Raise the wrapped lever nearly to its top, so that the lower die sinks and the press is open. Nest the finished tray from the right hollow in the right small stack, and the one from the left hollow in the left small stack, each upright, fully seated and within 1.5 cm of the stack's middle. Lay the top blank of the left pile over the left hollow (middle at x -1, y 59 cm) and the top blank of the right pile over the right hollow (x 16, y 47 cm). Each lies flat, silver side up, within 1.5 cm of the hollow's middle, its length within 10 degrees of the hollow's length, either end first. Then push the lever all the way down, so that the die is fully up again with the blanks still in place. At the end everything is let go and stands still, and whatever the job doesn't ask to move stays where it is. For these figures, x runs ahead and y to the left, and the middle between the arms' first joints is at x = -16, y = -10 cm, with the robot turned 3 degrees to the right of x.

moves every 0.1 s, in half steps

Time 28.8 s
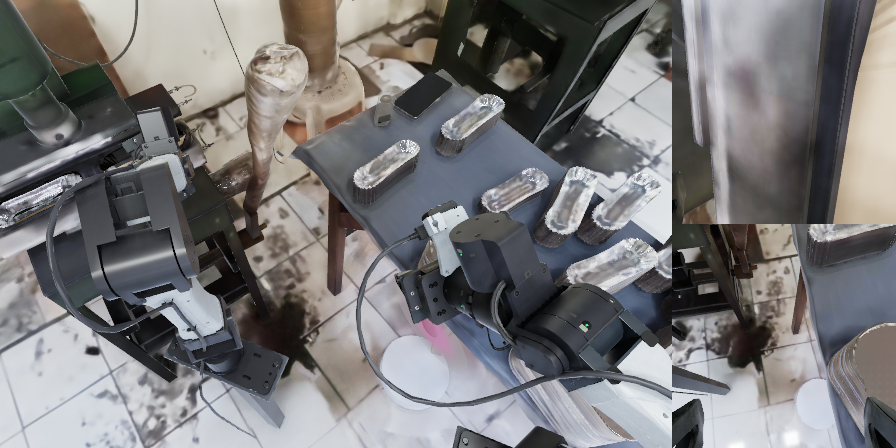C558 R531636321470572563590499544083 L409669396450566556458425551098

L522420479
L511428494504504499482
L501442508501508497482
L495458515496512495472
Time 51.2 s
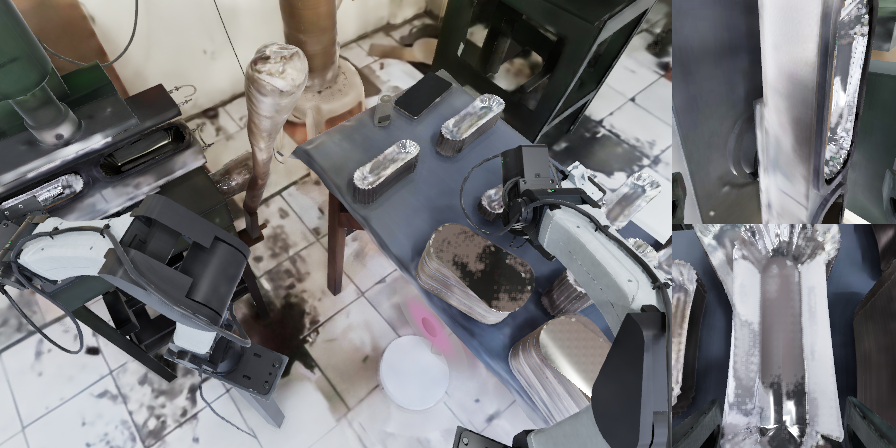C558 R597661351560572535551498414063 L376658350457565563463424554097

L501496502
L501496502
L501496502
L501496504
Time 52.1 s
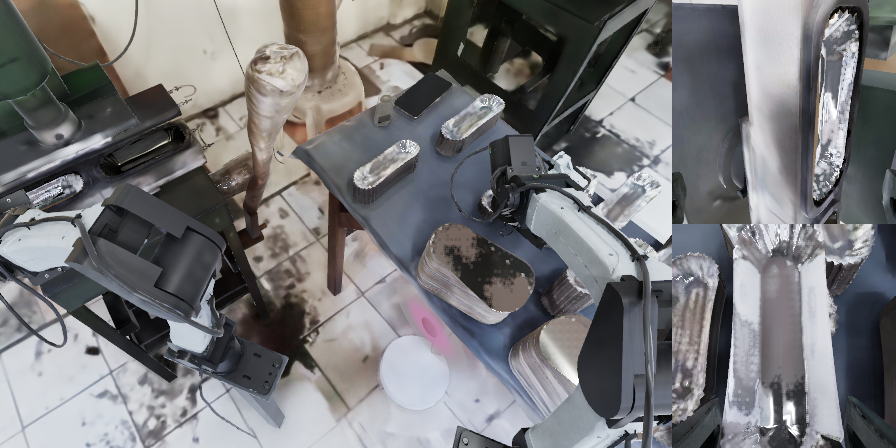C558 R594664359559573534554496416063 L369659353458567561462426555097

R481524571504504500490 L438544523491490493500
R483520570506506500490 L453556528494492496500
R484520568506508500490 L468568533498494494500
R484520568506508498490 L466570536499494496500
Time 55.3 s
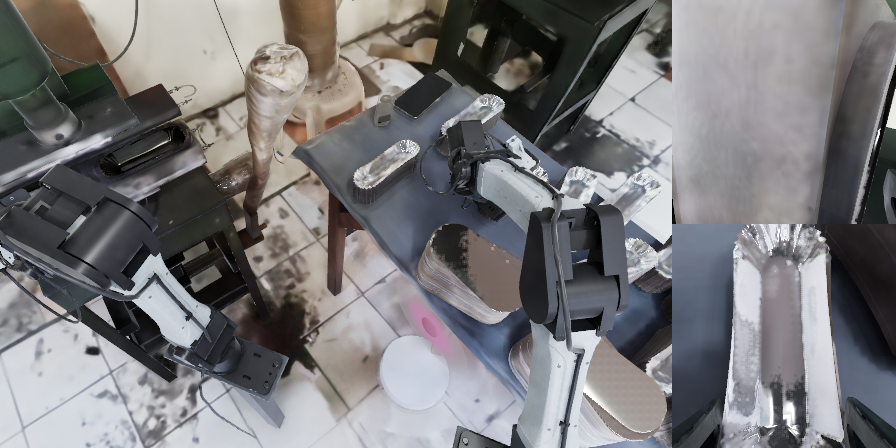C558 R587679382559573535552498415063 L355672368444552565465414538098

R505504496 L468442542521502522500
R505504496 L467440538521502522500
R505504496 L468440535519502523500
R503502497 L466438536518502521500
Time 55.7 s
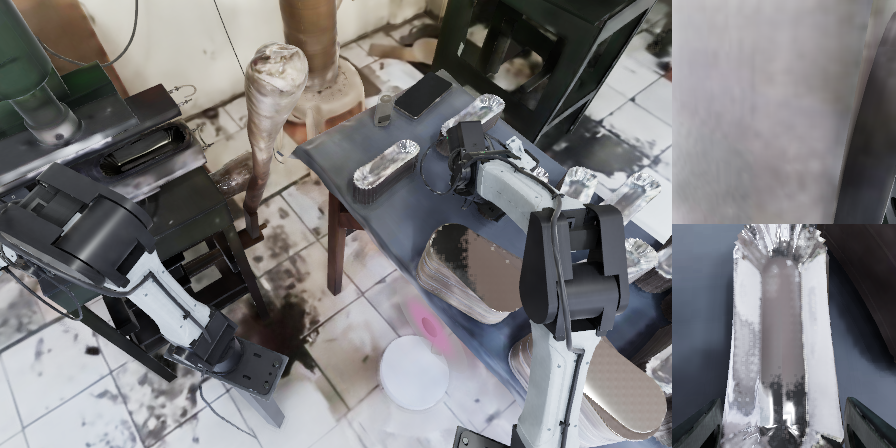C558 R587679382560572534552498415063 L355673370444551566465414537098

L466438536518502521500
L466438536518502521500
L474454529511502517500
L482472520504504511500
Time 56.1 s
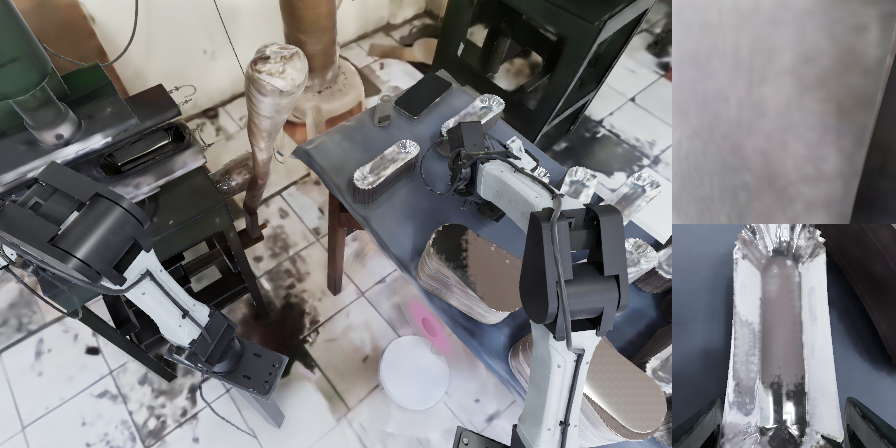C558 R588679382560572534551498414063 L354674370444551565464414537098

L489490510498504505500
L495506504491504499500
L511536483481502488500
L525564463468502478500
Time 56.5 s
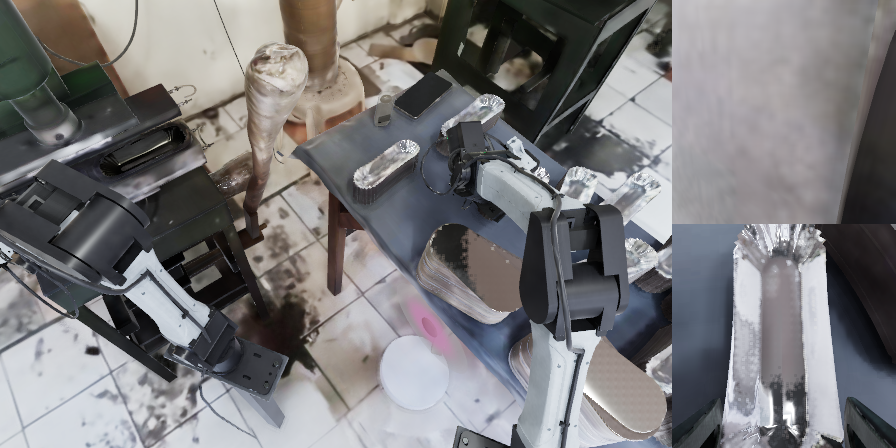C558 R588679382560572534551498414063 L354674370447555564464417542098

L535570451461500470500
L546568445456500463500
L541552449462498467500
L542548446465496468500
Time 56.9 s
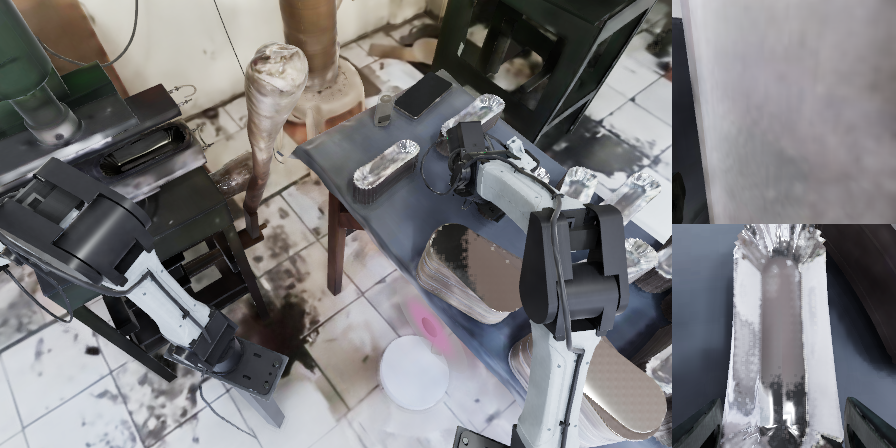C558 R588679382560572534551498414063 L357678368453566558459425552098

L541550451471496472500
L538550454476496477500
L532548460482496481500
L529546464485496482500
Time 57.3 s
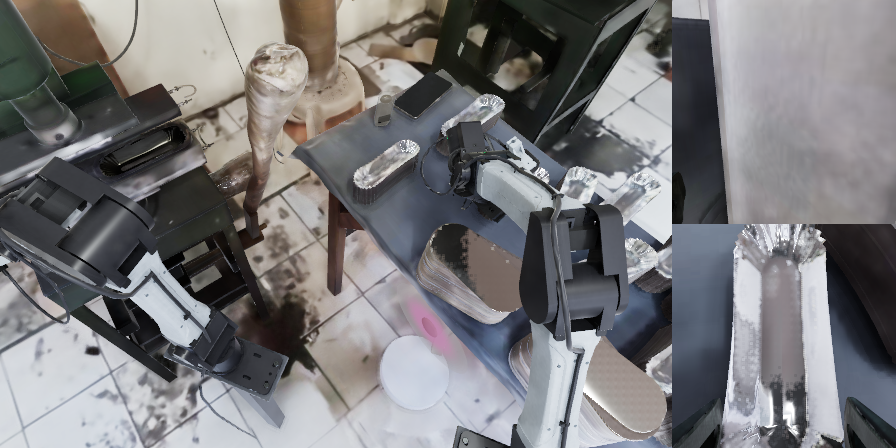C558 R588679382560572534551498414063 L358677366455571555457429556098

L512522485497496492500
L494496507511496502500
L494498507511494502500
L494500502509494501500
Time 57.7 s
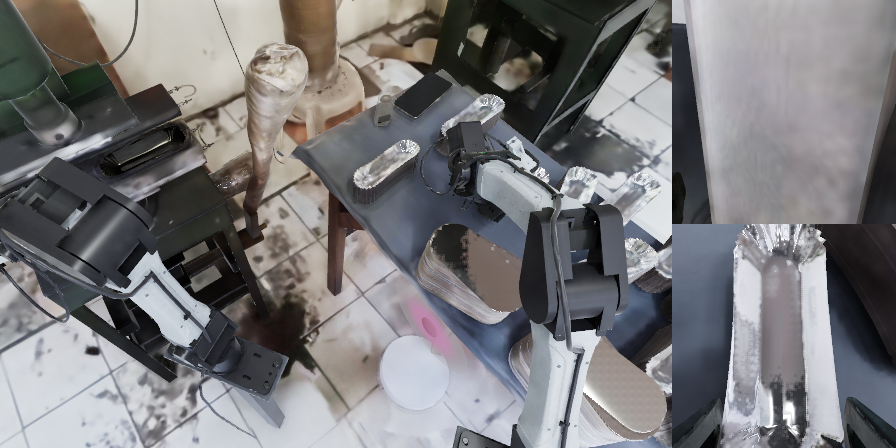C558 R588679382560572534551498414063 L356676367453568556458426553098

L503508497504496499500
L509514495
L511516494500498494500
L511516494500498494500
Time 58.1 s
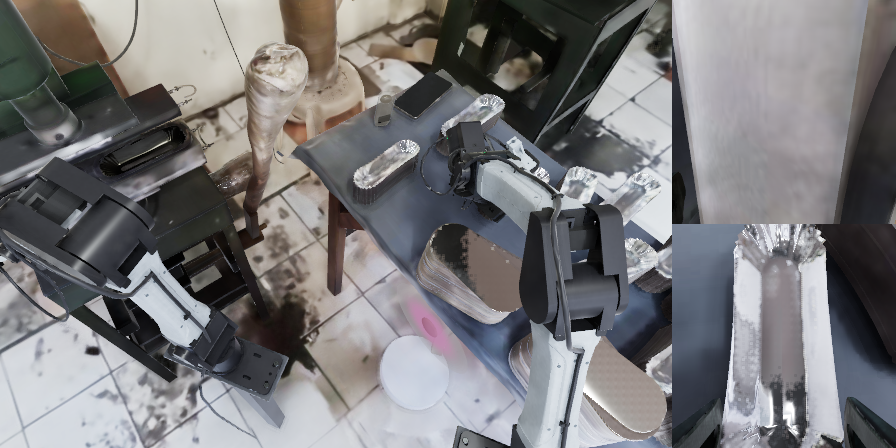C558 R588679382560572534551498414063 L356675367452567557459425552098

L509516495500498494500
L511516494500498494500
L511516494500498494500
L509516495500498494500
L509516495500498494500
L511516494500498494500
L511516494500498494500
L511516494500498494500
L511516494500498494500
L511516494500498494500
L509514495500498494500
L505510496
L503506497
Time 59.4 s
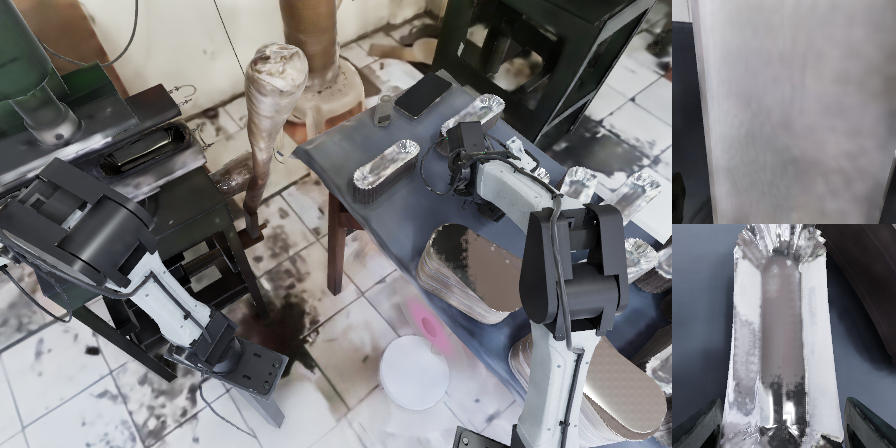C558 R588679382560572534551498414063 L357676367453567557457426552098

L501506497
L501506497
L501506497
L501506497
L501506497
L501506497
L496490501505498502500
L492474507511498507500
L494462502512500508500
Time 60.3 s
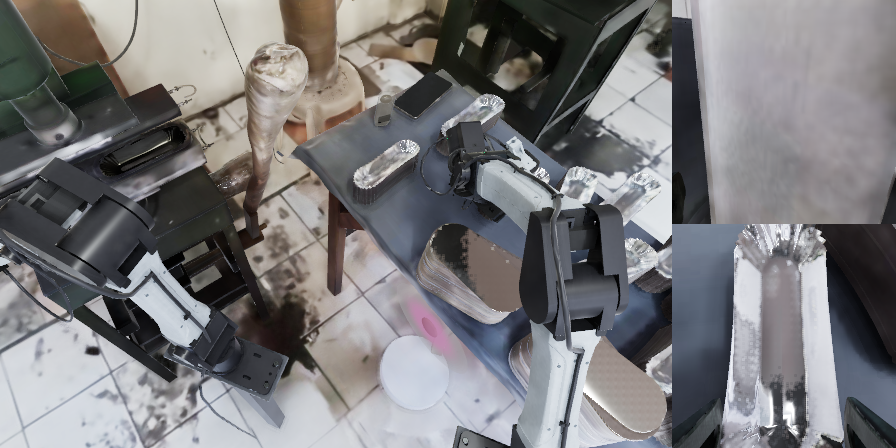C558 R588679382560572534551498414063 L357676367453566558457425550098

L497452497510500509500
L497442492508500510500
L501442491508500510500
R502468499 L510448481503500503500
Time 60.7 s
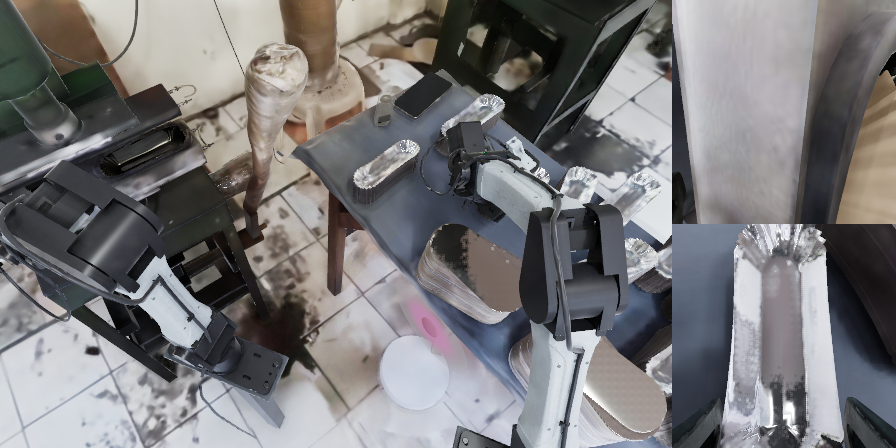C558 R588679382560572534551498414063 L357672367451564559458423548098

R502436499 L514438474501500504500
R499398481 L514424469500500504500
R496364467 L512410470501502508500
R491344431505500502490 L509414497502508510482
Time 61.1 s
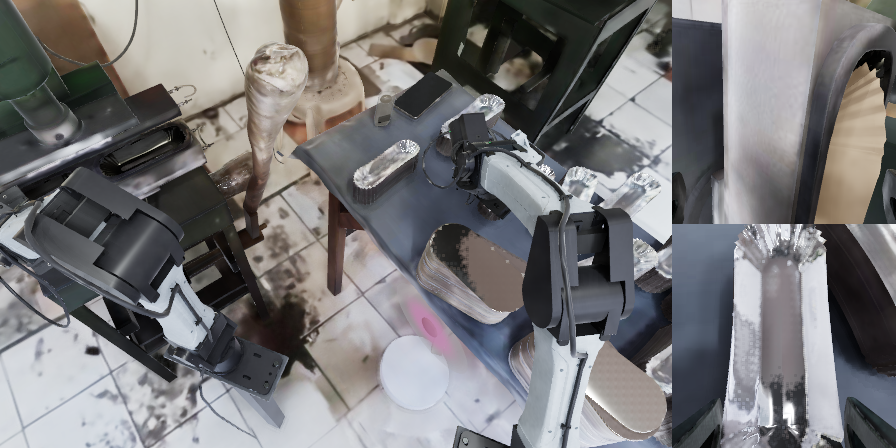C558 R588674379561573531551494414063 L361667361453567557454426549097

R486328411510500503490 L508430516498512507482
R471342410507484512490 L509448531497516503472
R457372413501470521490 L512456534494516500481
R444424440492454531490 L514456538494516500471
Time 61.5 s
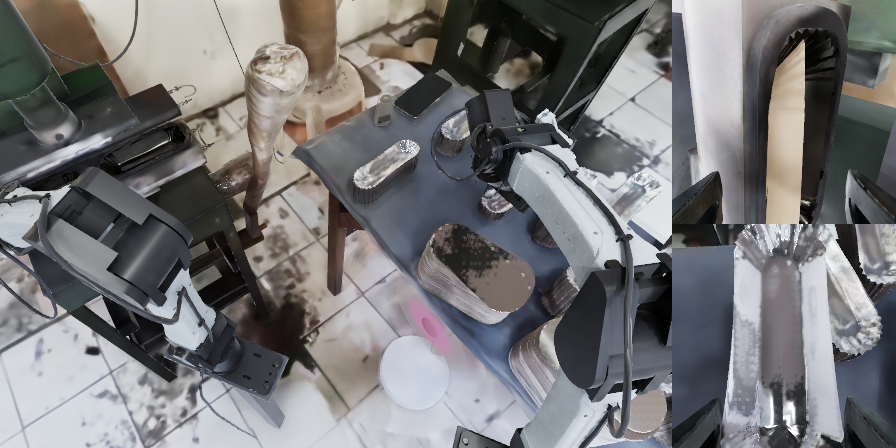C558 R584648367555574540557502418063 L362658363455568558456426552056

R432460465488444536490 L514460538494516500481
R422482480487436539490 L514462538494516500472
R418486481490432542490 L512464538494516500481
R414478476493430543490 L515492518491514499488
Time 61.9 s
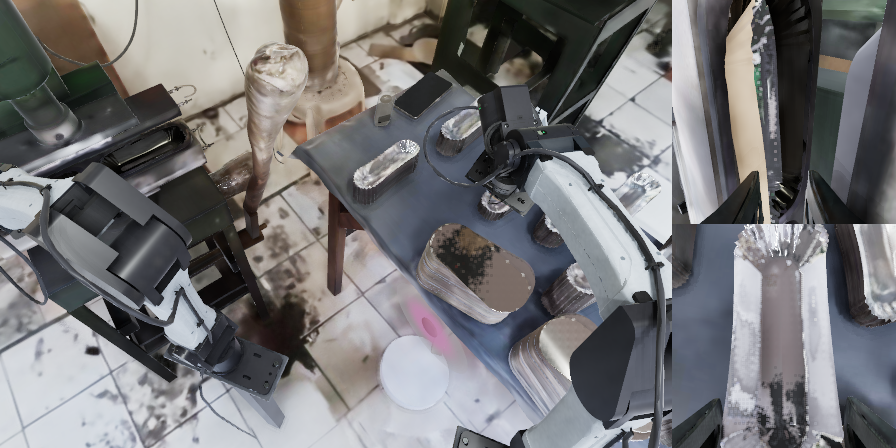C558 R574647364533583544574506433063 L364654367459570559458429556024

R415464472498430546490 L519524495488510496500
R413460466500430545490 L511528496490508497500
R409462457500430547490 L508532497490506497500
R410464446500430547490 L504528505490506497500
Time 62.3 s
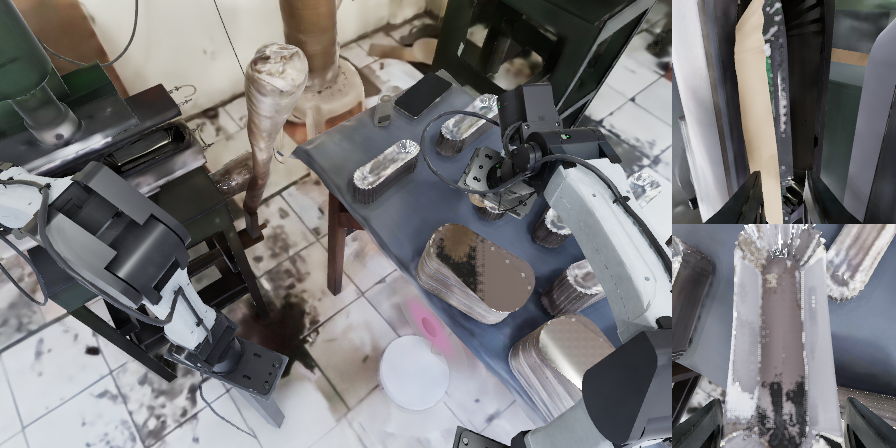C558 R562645359498589546589522460063 L366656367462572558459431559022

R411462439500428547490 L500530506492504496500
R412458430500428547490 L500524504493504498500
R414454423501428549490 L499516503494502500500
R414454412501428549490 L499508503494502502500
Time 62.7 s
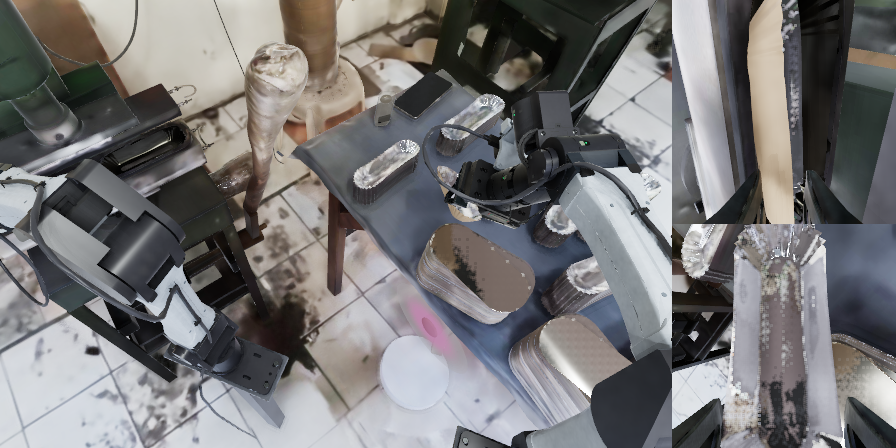C558 R552644351469588536591539485063 L366659367464574557458433560022

R418452405502430551490 L499508503
R420450399502430551490 L499508503
R421448397502430552490 L498508501
R441452422505448543490 L498508501
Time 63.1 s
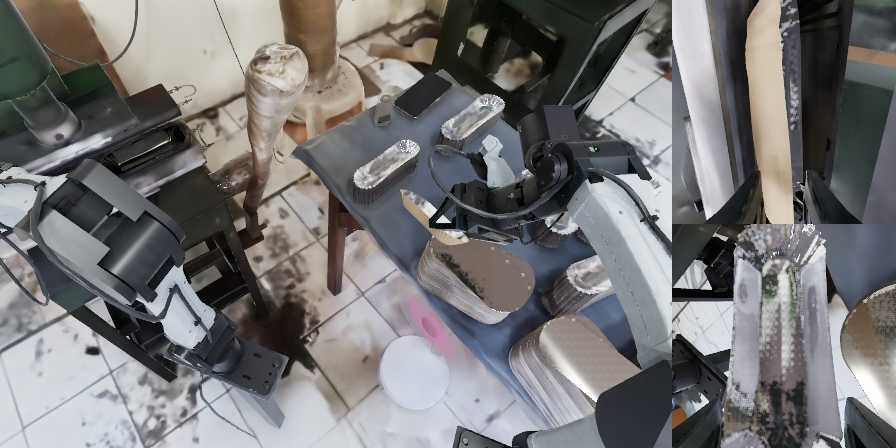C558 R542642339444581519583555509063 L366659368464574557458433561022

R459456447507466531490 L498506501
R476458469508480523490 L498508501
R483460478511488517490 L498508501
R487462483510492515490 L498506501
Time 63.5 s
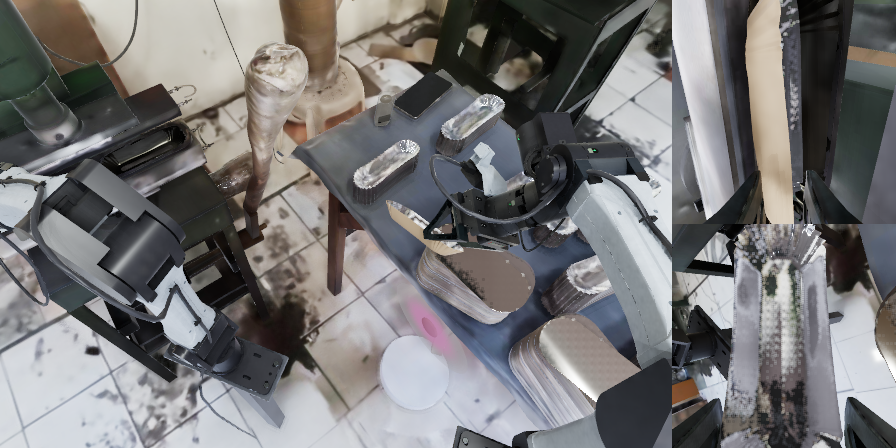C558 R540641335438577513578560516063 L366659368464574557458433561022

R489462487510494515490 L498508501
R489464487509494514490 L498506501
R489464487509496514490 L498506501
R489464487509496514490 L498506501
R489464487509496514490 L498506501
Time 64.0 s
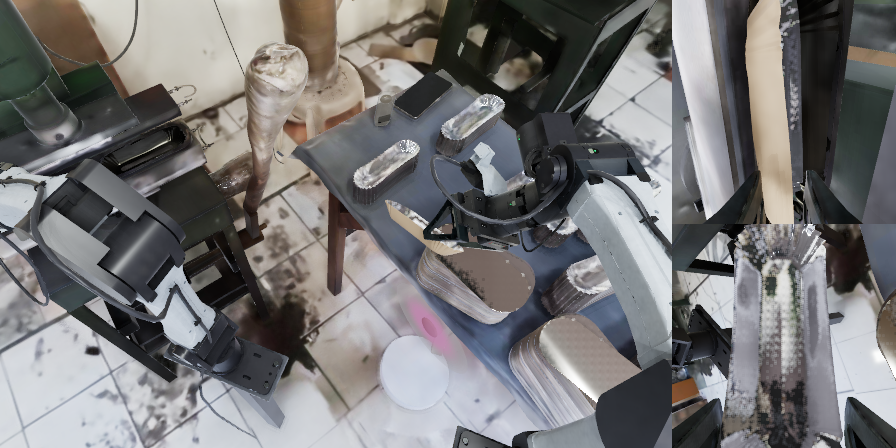C558 R540641335438577513578560517063 L366659368464574557458433561022

R490464489509496514490 L498506501
R490464489507496514490 L498506501
R490464489507496514490 L498504501
R490464489507496514490
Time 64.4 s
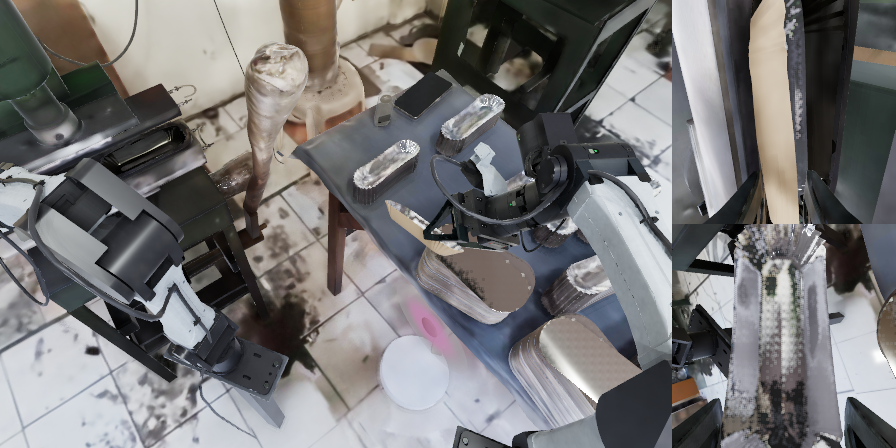C558 R540641335438577513578560517063 L366660368464575556458434562022

R490464489509496514490
R490464489509496514490
R490468491509496512490
R490472491506496511490
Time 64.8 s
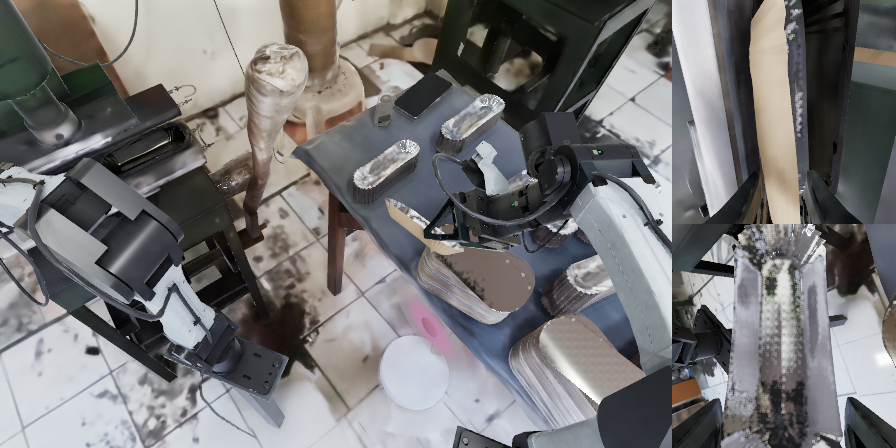C558 R539639334437576514577561517063 L366660368464575556459434562022

R491476493506496511490
R491476493506496511490
R491476493506496511490
R493476494506496511490
R493476494505496509490
R493476494505496509490
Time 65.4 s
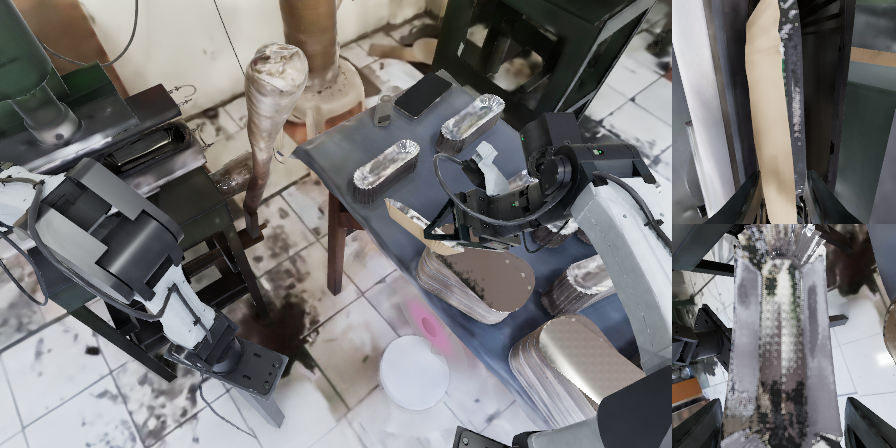C558 R539639334436576514577562518063 L366659368464575556459433562022

R492476495505498509490
R492476495505498509490
R492476495505498509490
R492476495505498509490 L499502503
R492476495505498509490 L495504508
R492476495506498511490 L495508508502500499494
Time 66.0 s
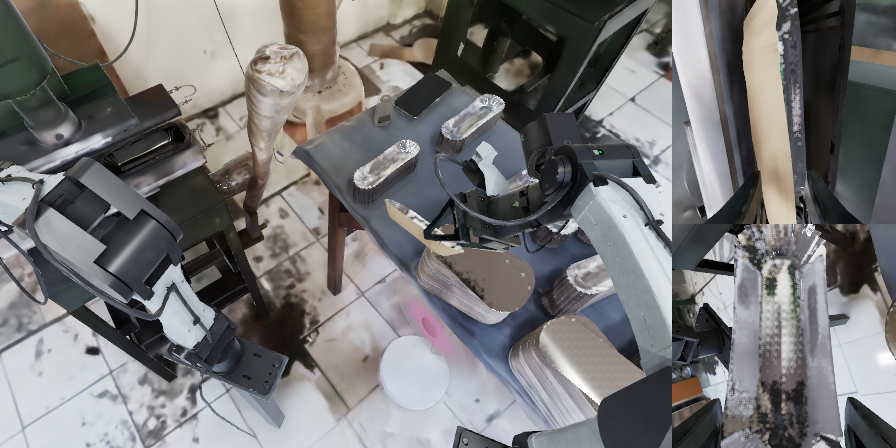C558 R539639334436575514577562518063 L366660368464575556459434563022

R492478496507498508490 L496510506503500501494
R495482498505498507490 L495508504505498502492
R497488499504498505490 L493510505506498504495
R497492499 L497516503506498504494
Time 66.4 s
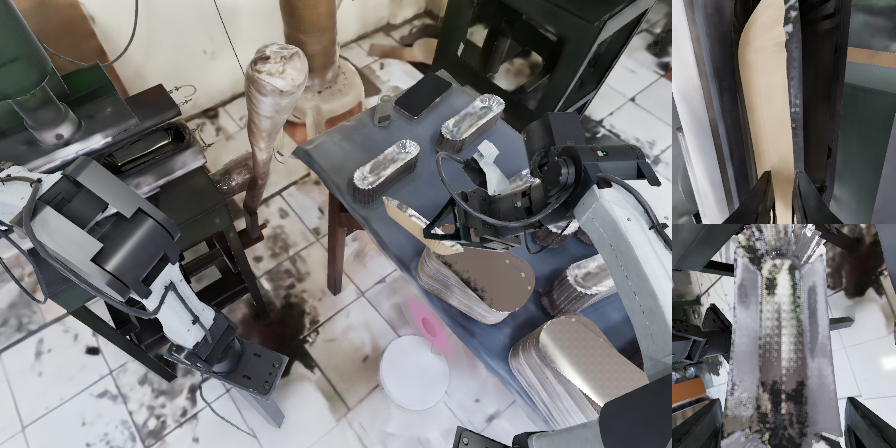C558 R538637333434574514575563519063 L365660369464574556460433562012

R498492501 L499520503505498502500
R498492501 L499520503507498502500
R498492501 L497516503507498502500
R498492501 L497514503507498502500
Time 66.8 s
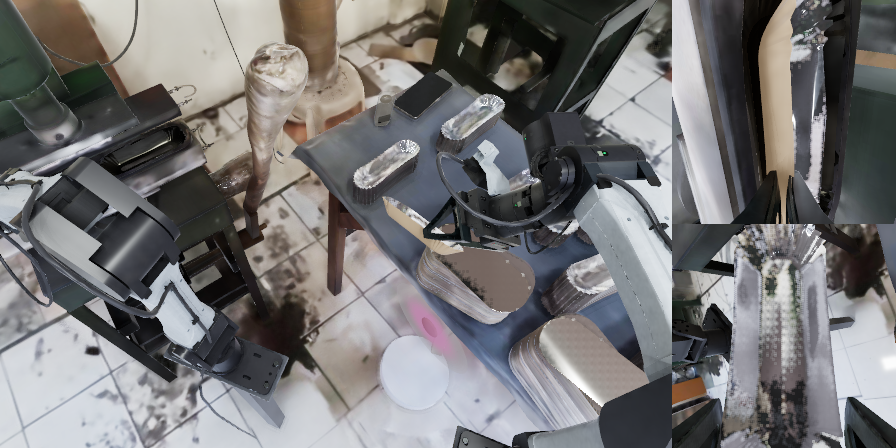C558 R538637333434574514575564519063 L364662369462573557461431561006

R498492501 L500512504
R498492501 L501510502
R500494500 L503510501
R500494500 L504508500
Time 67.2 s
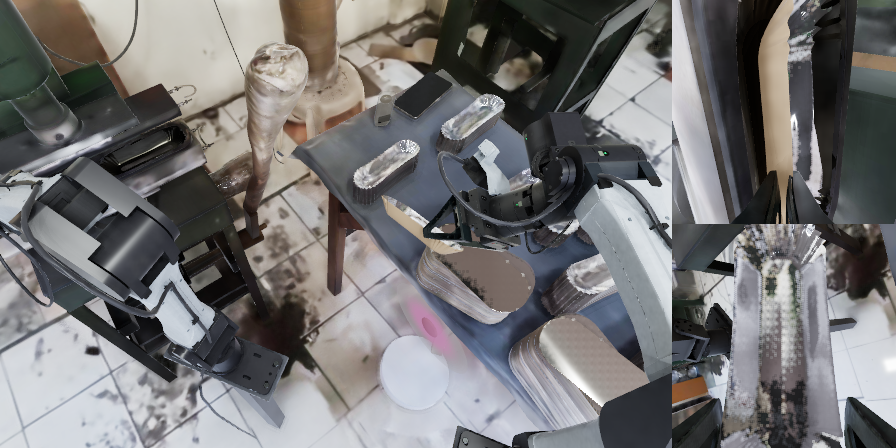C558 R538637333433573514574564520063 L364662370461572558462430561006

R500496500 L506508500
R500496500 L506508498503500497493
R500496500 L506508498503500497493
R500496500 L506504500
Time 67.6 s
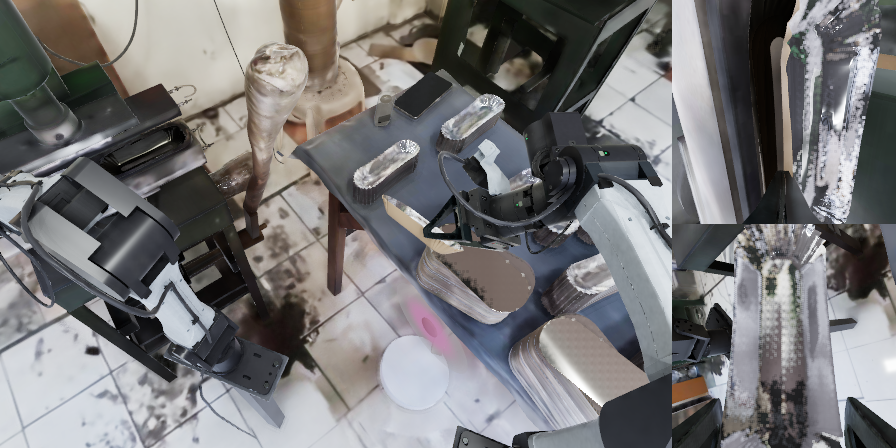C558 R538637333433573515574564520063 L365663369462572557461431561000

R500496500 L504500500
R500496500 L504498500
R500496500 L504498500
R500496500 L510486492502500499500
L515474484501500497500
L520464478499500496500
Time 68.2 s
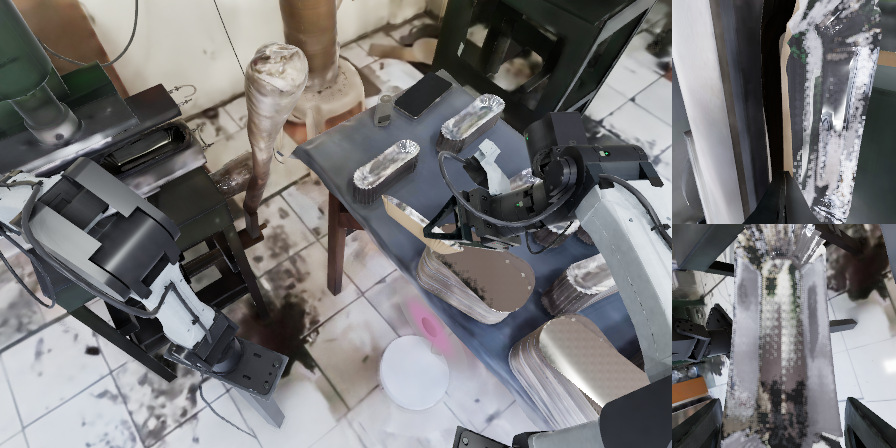C558 R538637333433573515574564520063 L366663369464574557459433562000

L519448472
L524444461498500501500
L531450452
L544460439
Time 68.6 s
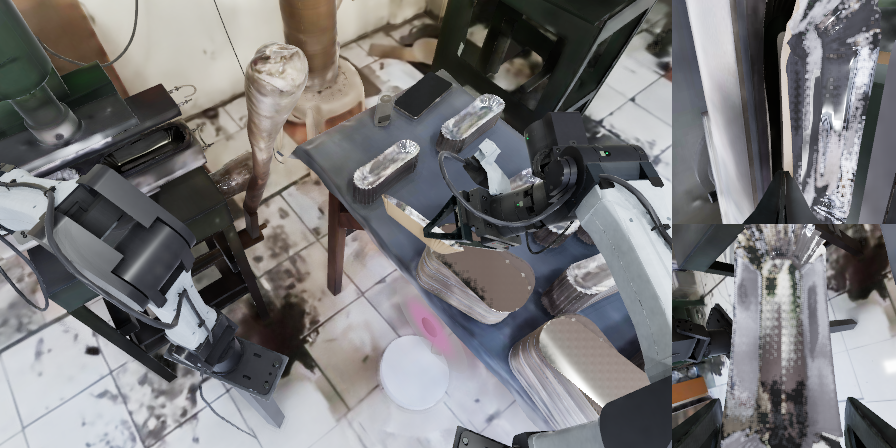C558 R538637333433573515574564520063 L368657364463574556459433562000

L551466430
L561464418
L574464411500504494500
L602476471497514492500
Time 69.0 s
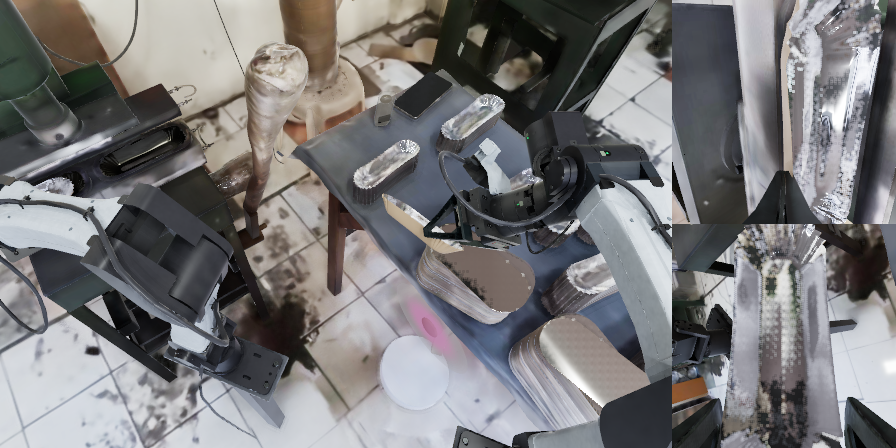C558 R538636333433573515574564520063 L373648352460573555459432561000

L631492532497526491500
L655506573496534489500
L658514570494530489500
L652512548495522491500
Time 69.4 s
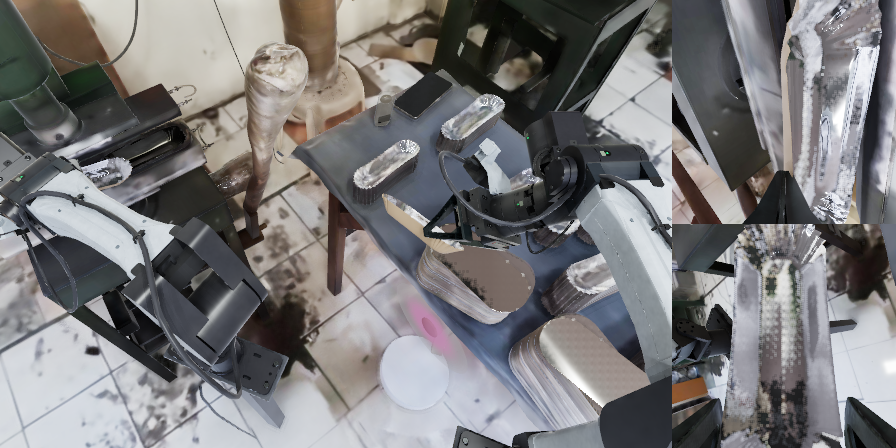C558 R538636333433573515574564520063 L399645363475574562474433570000

L649510534493518494500
L647510516496516495500
L644514504496516495500
L644518485498516494500
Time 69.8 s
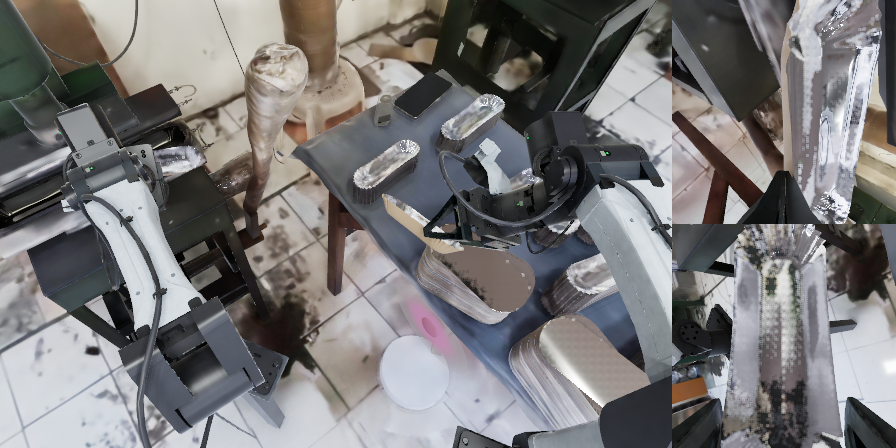C558 R538636333433573515574564520063 L427644369487574566488433574000

L643518473498516494500
L639520466499524496500
L631520467499532496500
L617520470497538497500
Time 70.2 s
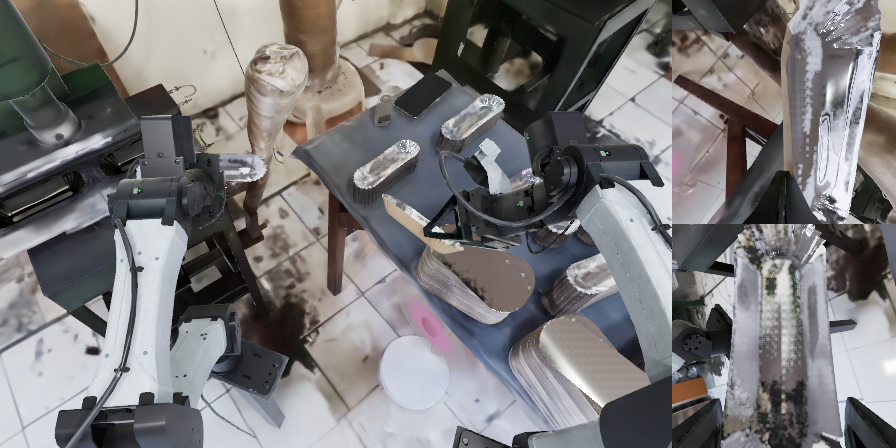C558 R538636333433573515574564520063 L454643365506572569507431572000

L612518474495542498500
L610518468496548500500
L611518461496552501500
L607516450496554501500
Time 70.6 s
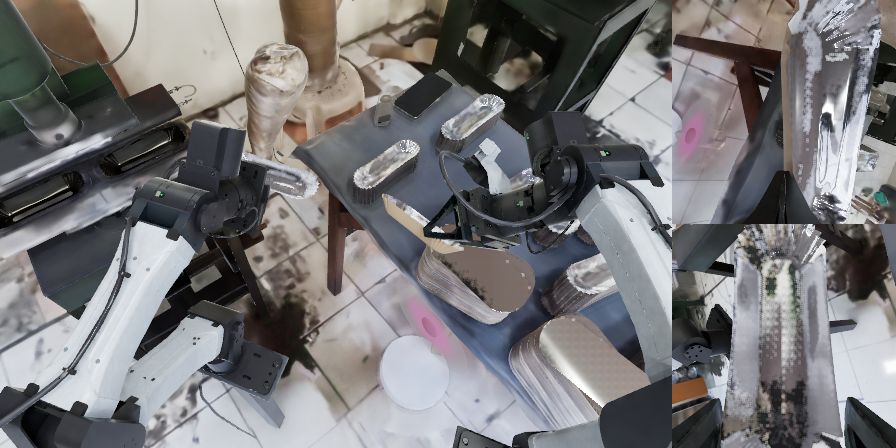C558 R538636333433573515574564520063 L472643361525573564527431568000

L605516444496554501500
L600512446494554502500
L599508451495554504500
L599502451497554503500
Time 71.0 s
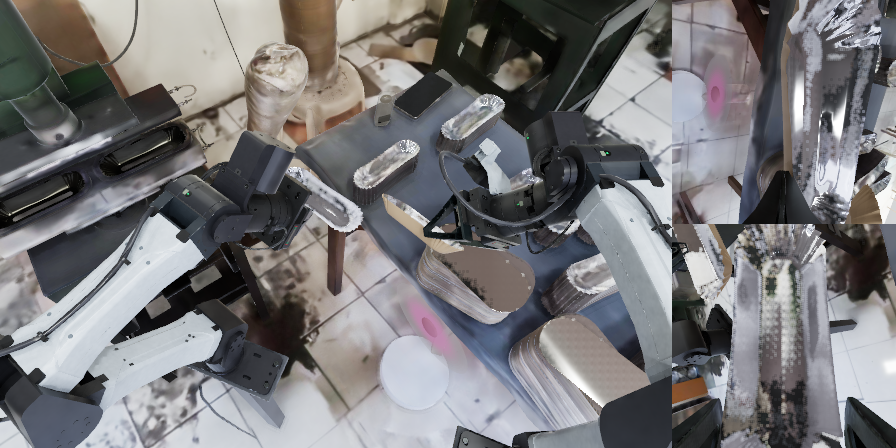C558 R538636333433573515574564520063 L492646350545576547552435555000

L603490449500556500500
L602484441503558497500
L600482437502558495500
L596484430502558495500
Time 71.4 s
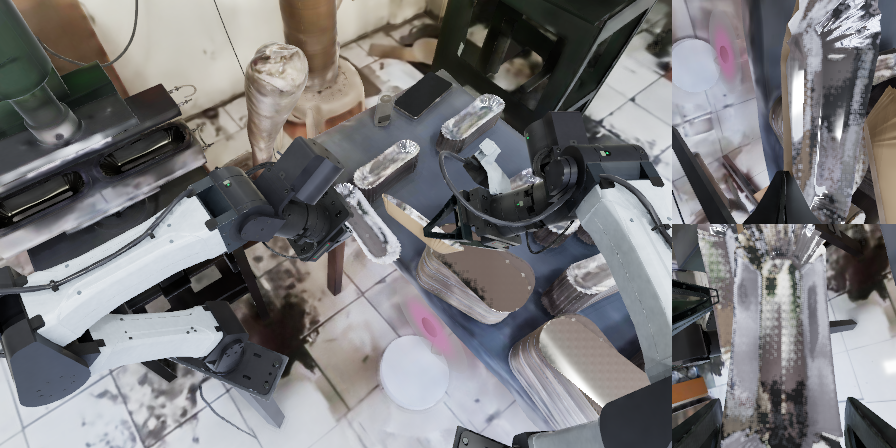C558 R538636333433573515574564520063 L509646339554579529570438537000

L594486425502558495500
L562484449502540493500
L538482475503522490500
R493500498 L523476494503512486500
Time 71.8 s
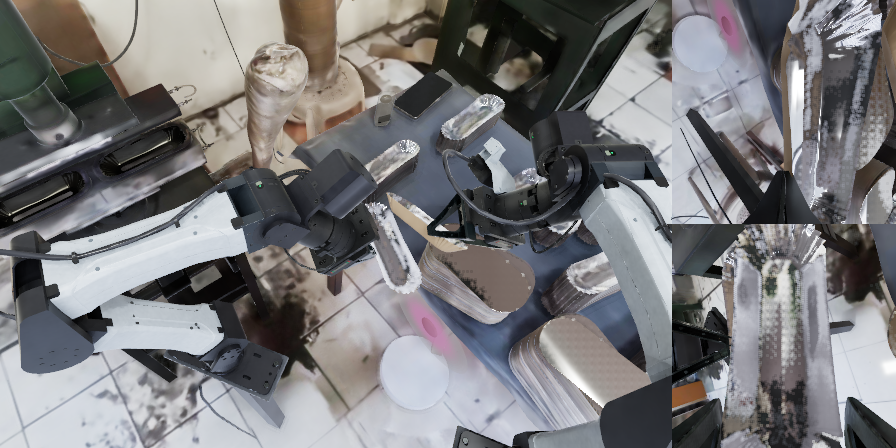C558 R540637334434573516575564519063 L516648332555581518577442525000

R492500496 L520474497503508486500
R492500496 L521474499503508486500
R492500496 L520474497503508486500
R492500496 L521476499503508486500
R492500496 L521476499503508486500
R492500496 L521476499503508486500
R492500496 L521476499503508486500
R493500498 L521476499503508486500
R493500498 L521476499503508486500
R495500498 L521476499503508484500
R495500498 L521476499503508486500
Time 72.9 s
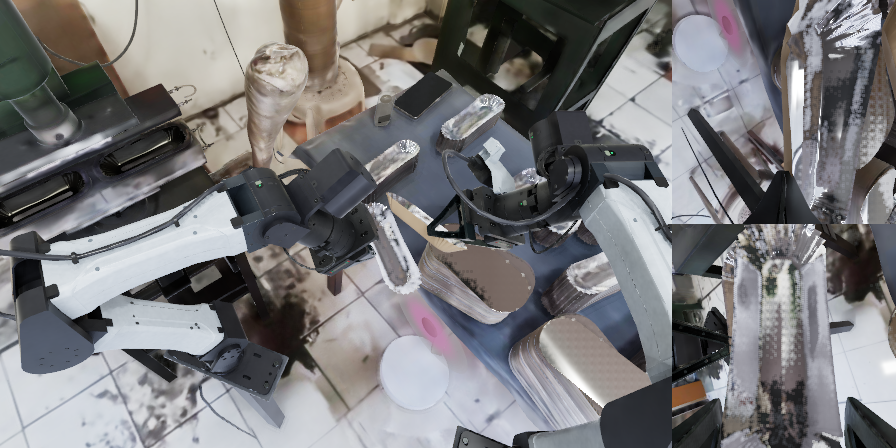C558 R540636334434573516575564519063 L515647332555581518578442524000

R495500498 L521476499503508486500
R495500498 L521476499503506486500
R495500498 L521476499503506486500
R495500498 L521476499505506485500
R495500498 L521476499505506485500
R495500498 L521476499503506486500
R495500498 L521476499503506486500
R495500498 L522476501505506485500
R496500500 L522476501505506485500
L522476501505506485500
L522476501505506485500
L522476501505506485500
R486510503 L522476501505506485500
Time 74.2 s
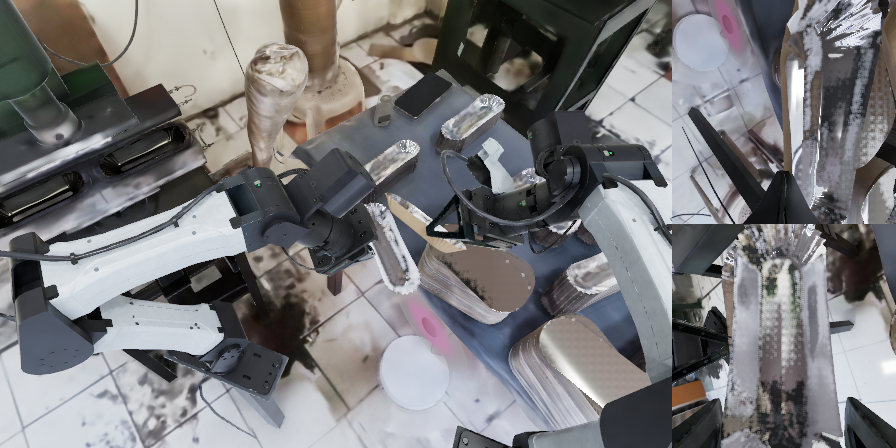C558 R539637334434573516575563519063 L515647332555581517578442524000

R475520507 L522476501505506485500
R468530512499498503490 L523476500505506485500
R463536516 L528474500505506483500
R462540518498498505490 L537468501505508479500
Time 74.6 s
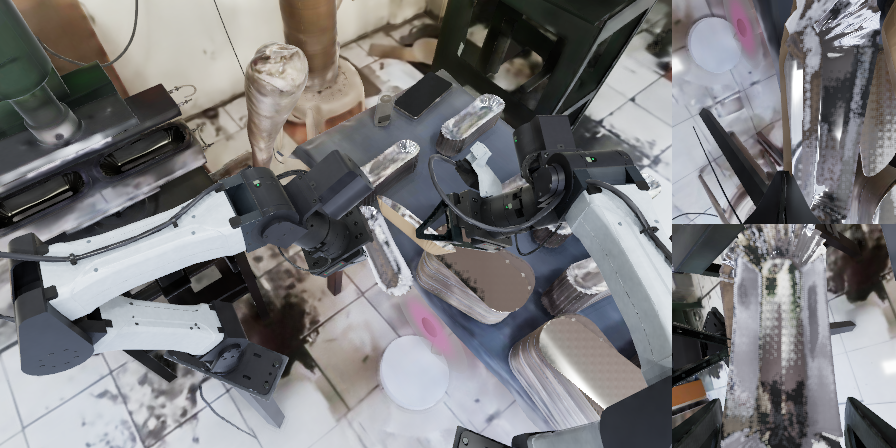C558 R535639334433573516575564520063 L512649332550585518580447527000

R461544521498498505490 L543464501506510475500
R460546523498498505490 L551458500509514471500
R458550526498498505490 L558456500510516469500
R468544523 L564452500511518466500
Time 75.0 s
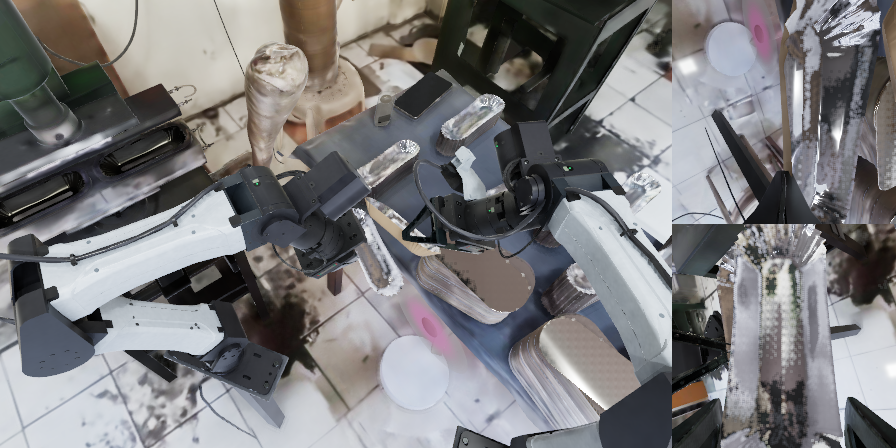C558 R531643336432572516573565520063 L508651332545588519582452531000

R477538519 L571448497511520462500
R483532517 L578444497511522460500
R487532516 L580442496510524458500
R492532512492498501490 L570446500511520462500
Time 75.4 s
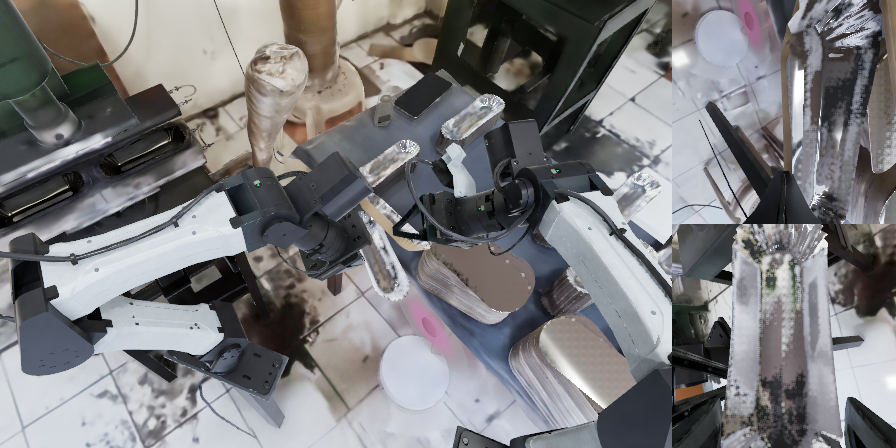C558 R528642338430569518571565525064 L512650330550585514581448528000

R503536503486502497490 L554454512512510470500
R506538498484502497490 L549456516516506473500
R506538498483502495490 L547456517516506473500
R506538498483502495490 L547456517516506473500
R506538498483502495490 L547456517516506473500
R505538496483502495490 L547456517516506473500
R505538496483502495490 L547456517516506473500
R506538498483502495490 L547456517516506473500
R507538495483502495490 L547458517516506473500
R505538496483502495490 L547458517516506473500
R507538495483502495490 L545458518514506474500
R507538495483502495490 L545458518514506474500
R507538495483502495490 L545458518516506473500
R507538495483502495490 L545458518514506474500
R526518501486502497490 L545458518514506474500
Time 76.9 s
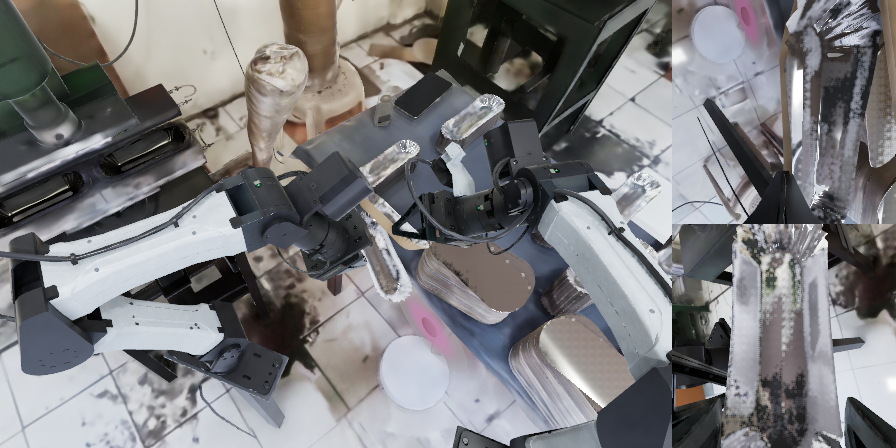C558 R528642339430569518571565526063 L512650330551585513581447527000

R547498506489502498490 L545458518514506474500
R566480512491502499490 L544458516514504474500
R574474511493500498490 L535466513511502479500
R585480511490508491490 L518478508506500487500
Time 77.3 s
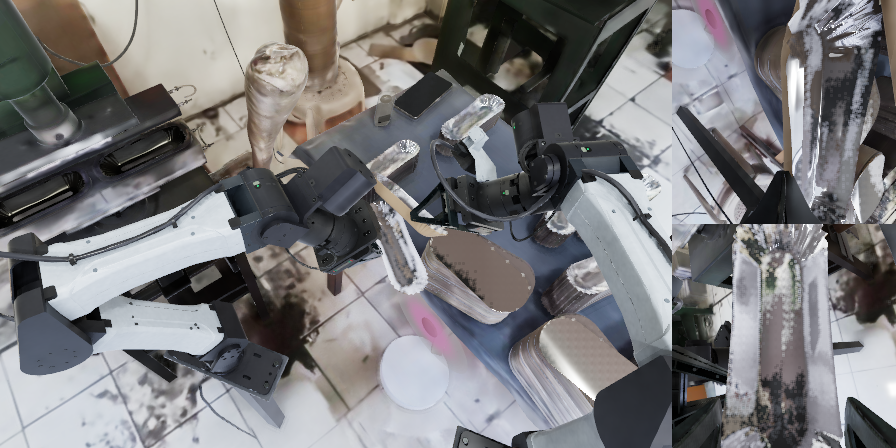C558 R535635341429567519570566527063 L519645331562577516575436519000

R597488513487516481490 L502492506
R596520511479530465490 L489506504498494505500
R596548511472542453490 L477518502495490510500
R593572510468552443490 L470532500492488518500
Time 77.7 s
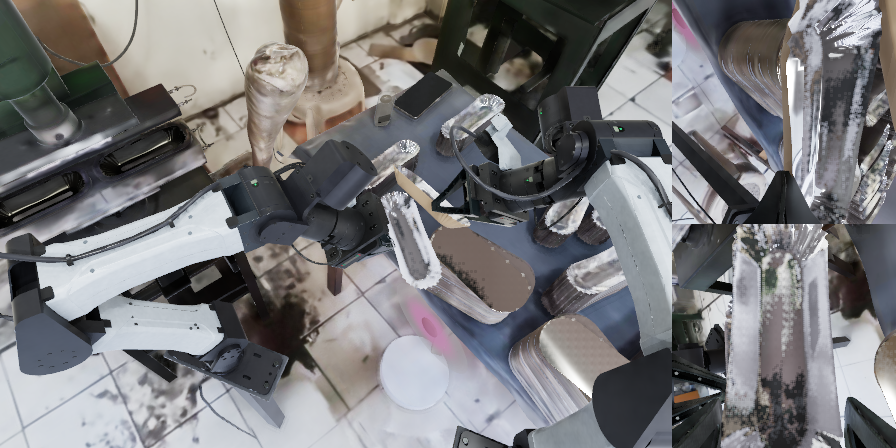C558 R542633342436573521576561519063 L522640331568572515570430515000

R597576515466560438490 L468534501492488518500
R599574515469566435490 L467532504492486518500
R602566518474570435490 L465538502492486520500
R610558521481574437490 L462540501491486521500
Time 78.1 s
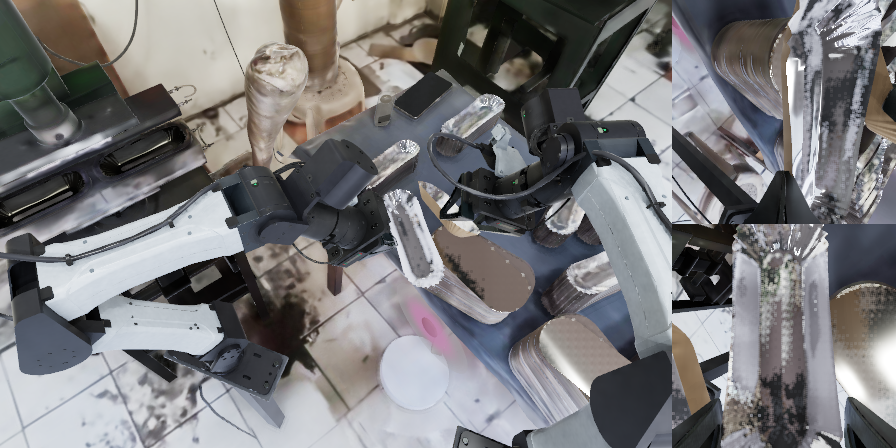C558 R549640342460589522590542494063 L523639331570570516569429514000

R613548524489576436490 L462542501491486521500
R616538525496576437490 L460544500489486523500
R617526529504578437490 L460546500489486523500
R617512529511578436490 L460546500489486523500
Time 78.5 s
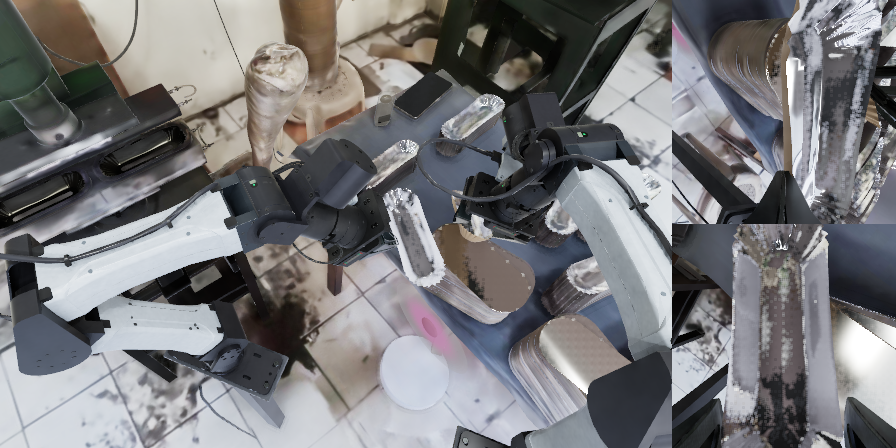C558 R557645343487596524593520468063 L523639332570569516568428513000

R617500529517580436490 L460546500489486523500
R617488529524578438490 L460546500489486523500
R617480527529578440490 L460548500489486523500
R616472525535578440490 L460548500487486524500
